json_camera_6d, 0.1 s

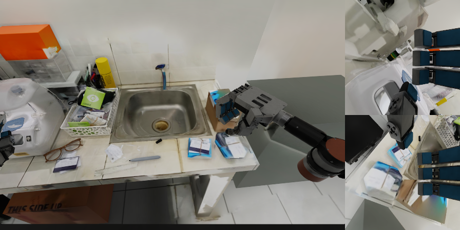R 192 38 585, -18 68 71, 10 73 -68, 22, tips -99 -67 135, -92 -101 129, -68 -119 127, -41 -132 121. L -613 45 597, -46 -24 85, -9 -94 -32, 2, tips -99 77 127, -79 83 109, -54 98 106, -28 111 97. Base. Head 0 46. Camera 605, 0 -70 -72
{"right": {"position": [0.192, 0.038, 0.585], "rotation": [0.978, 0.051, 0.204, 0.102, 0.731, -0.675], "gripper": 0.022, "thumb": [-0.099, -0.067, 0.135], "index": [-0.092, -0.101, 0.129], "middle": [-0.068, -0.119, 0.127], "ring": [-0.041, -0.132, 0.121]}, "left": {"position": [-0.613, 0.045, 0.597], "rotation": [-0.884, 0.219, -0.412, -0.086, -0.945, -0.316], "gripper": 0.002, "thumb": [-0.099, 0.077, 0.127], "index": [-0.079, 0.083, 0.109], "middle": [-0.054, 0.098, 0.106], "ring": [-0.028, 0.111, 0.097]}, "base": [0.000, 0.000, 0.000], "head": [0.000, 0.798]}

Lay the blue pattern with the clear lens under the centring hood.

{"right": {"position": [0.191, 0.038, 0.585], "rotation": [0.978, 0.051, 0.205, 0.103, 0.730, -0.675], "gripper": 0.024, "thumb": [-0.099, -0.067, 0.135], "index": [-0.092, -0.101, 0.129], "middle": [-0.068, -0.118, 0.126], "ring": [-0.041, -0.132, 0.121]}, "left": {"position": [-0.613, 0.044, 0.599], "rotation": [-0.885, 0.218, -0.411, -0.086, -0.945, -0.315], "gripper": 0.003, "thumb": [-0.099, 0.077, 0.127], "index": [-0.079, 0.083, 0.109], "middle": [-0.054, 0.097, 0.105], "ring": [-0.028, 0.111, 0.096]}, "base": [0.000, 0.000, 0.000], "head": [0.000, 0.797]}
